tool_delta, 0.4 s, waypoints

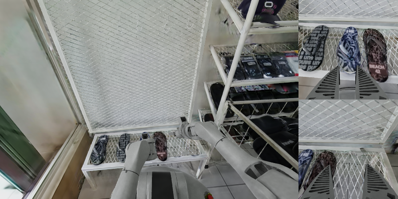R 184 704 667, -12 74 66, 98 1 18, 101. L -50 732 521, -8 84 54, 99 0 15, 48. Base. Camera 814, -2 51 86, 100 4 0

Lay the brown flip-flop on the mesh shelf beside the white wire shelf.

R500500500500501500501 L500499500500500500501 B502481478
